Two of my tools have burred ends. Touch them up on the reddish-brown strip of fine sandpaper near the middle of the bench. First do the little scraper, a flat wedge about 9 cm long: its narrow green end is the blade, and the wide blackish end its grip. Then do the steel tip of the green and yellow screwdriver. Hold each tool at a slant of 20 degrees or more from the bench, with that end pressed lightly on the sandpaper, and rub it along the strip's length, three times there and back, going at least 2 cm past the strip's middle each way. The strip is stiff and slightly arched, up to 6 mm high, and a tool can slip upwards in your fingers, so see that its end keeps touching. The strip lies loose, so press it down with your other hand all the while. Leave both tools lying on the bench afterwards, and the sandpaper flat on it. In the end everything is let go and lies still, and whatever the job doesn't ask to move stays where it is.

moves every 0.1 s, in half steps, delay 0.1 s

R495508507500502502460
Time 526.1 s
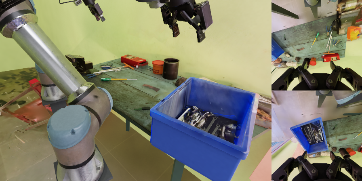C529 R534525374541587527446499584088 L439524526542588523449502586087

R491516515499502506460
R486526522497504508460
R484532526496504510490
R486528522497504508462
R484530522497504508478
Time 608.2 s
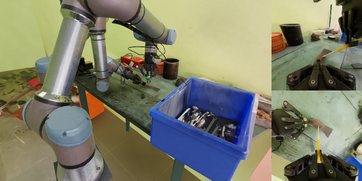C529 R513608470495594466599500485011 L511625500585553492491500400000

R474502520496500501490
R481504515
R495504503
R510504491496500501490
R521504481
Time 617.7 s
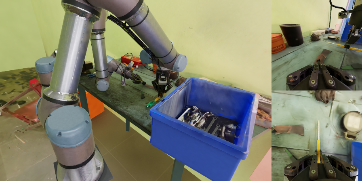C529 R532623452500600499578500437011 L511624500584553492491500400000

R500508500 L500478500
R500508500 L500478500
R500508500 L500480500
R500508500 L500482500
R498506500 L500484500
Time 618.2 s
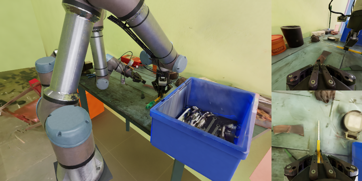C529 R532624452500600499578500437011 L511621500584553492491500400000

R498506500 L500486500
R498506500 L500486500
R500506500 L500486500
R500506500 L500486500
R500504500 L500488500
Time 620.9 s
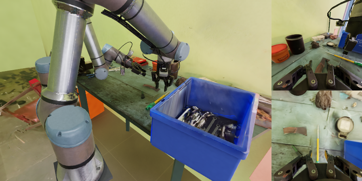C529 R532608452499600498578500437052 L511603500585553492491500400052

R502468500 L498484500
R502482500 L500494500
R502490502
R502494502
hold
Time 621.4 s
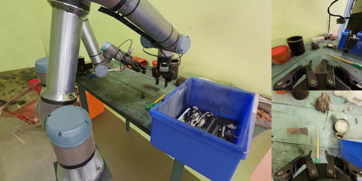C529 R532604452499600498578500437052 L511601500585553492491500400052

hold
hold
hold
hold
hold
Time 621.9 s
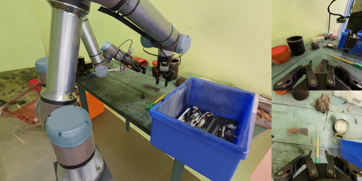C529 R532604452499600498578500437052 L511601500585553492491500400052

hold
hold
hold
hold
hold
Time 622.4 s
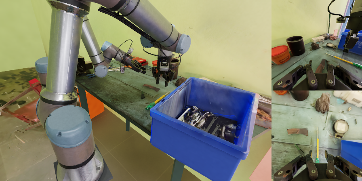C529 R532604453499600499578500437052 L511601500585553492491500400052

hold
hold
hold
hold
hold
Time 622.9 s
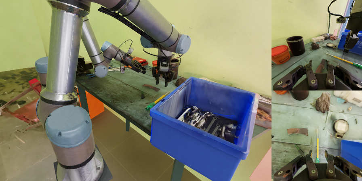C529 R532604453499600498578500437052 L511601500585553492491500400052

done
